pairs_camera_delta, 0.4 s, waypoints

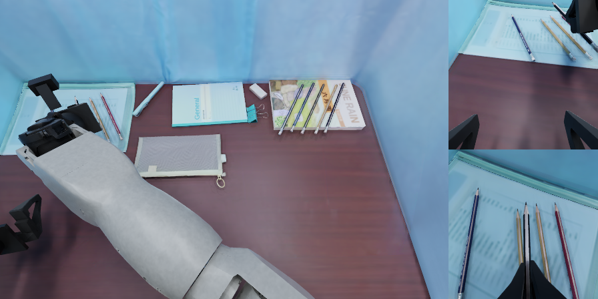R -356 -80 570, -34 -33 88, 90 -40 20, 6. L -413 109 460, -16 -55 82, 98 -16 8, 79. Camera 553, 0 -43 -90

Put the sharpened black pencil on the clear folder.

R: position x=-38 y=-10 z=+14 rotation rx=+0.8 ry=-1.5 rz=-2.4 grip=-6 | L: position x=+0 y=+0 z=+0 rotation rx=+0.0 ry=+0.0 rz=-0.1 grip=+1
